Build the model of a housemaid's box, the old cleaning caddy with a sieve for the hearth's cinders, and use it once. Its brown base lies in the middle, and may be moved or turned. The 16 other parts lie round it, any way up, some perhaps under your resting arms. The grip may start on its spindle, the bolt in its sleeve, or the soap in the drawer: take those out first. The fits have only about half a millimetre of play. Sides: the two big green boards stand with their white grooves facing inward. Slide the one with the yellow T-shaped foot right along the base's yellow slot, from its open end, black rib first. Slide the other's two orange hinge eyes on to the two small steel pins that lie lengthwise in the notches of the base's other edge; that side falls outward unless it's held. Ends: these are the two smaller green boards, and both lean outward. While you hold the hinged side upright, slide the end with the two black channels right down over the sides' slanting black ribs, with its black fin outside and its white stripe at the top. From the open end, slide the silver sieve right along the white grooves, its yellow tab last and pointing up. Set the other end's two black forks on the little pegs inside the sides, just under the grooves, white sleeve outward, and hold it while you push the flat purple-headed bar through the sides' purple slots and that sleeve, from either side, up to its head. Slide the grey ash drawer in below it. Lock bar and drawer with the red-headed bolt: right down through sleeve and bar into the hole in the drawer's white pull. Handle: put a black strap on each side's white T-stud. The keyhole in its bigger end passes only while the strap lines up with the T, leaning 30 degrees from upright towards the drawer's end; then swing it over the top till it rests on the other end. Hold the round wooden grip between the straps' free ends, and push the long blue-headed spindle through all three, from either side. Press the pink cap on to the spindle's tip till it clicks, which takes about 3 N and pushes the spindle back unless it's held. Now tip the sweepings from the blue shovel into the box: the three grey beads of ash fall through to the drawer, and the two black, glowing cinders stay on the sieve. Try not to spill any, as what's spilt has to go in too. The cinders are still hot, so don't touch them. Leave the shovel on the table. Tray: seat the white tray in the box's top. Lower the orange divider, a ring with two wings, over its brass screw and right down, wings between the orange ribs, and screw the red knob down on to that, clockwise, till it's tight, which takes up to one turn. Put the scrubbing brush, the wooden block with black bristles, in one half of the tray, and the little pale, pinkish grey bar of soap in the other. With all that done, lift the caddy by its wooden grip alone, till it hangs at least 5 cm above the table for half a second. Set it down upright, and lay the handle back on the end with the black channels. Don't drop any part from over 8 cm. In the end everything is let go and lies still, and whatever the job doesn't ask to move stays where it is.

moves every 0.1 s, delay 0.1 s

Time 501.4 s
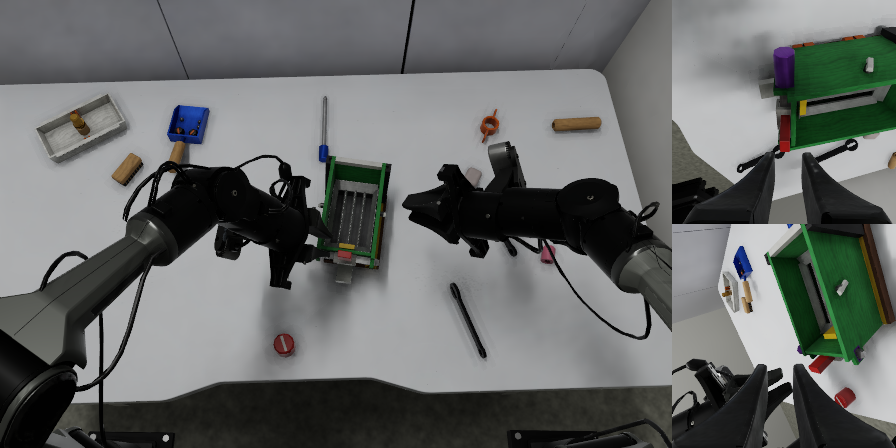C567 R525665327425556536542582460017 L495676319551585510518477596019

L497497526513516509500
L501506529514518510500
L502511530513518511500
L503512531513518511500
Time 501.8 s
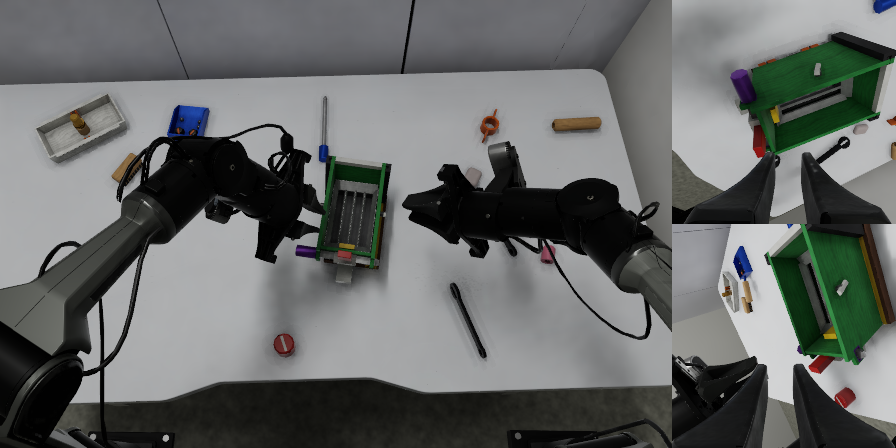C567 R525665327425556536542582460017 L493673327546588515535467588018

L503511531513518512500
L503511531513519512500
L503512531513519512500
L503512530513519512500
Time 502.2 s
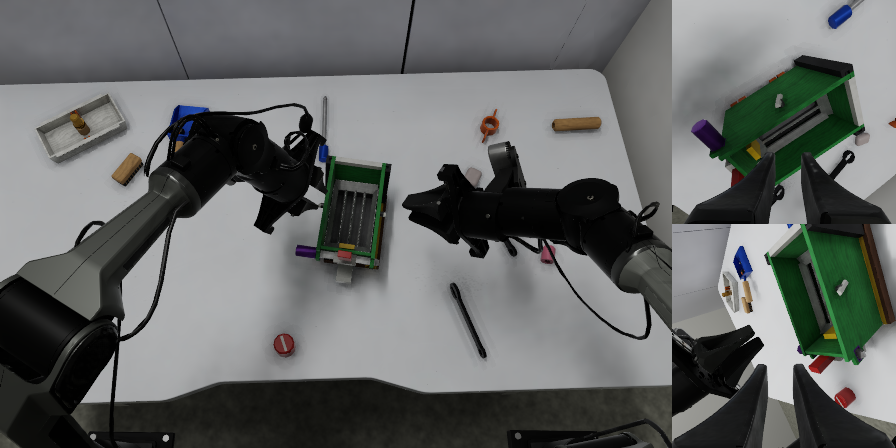C567 R525665327425556536542582460017 L493676338538590520554461575018

L504512530512519513500
L504512530512519513500
L504513530512519513500
L504513529512519513500
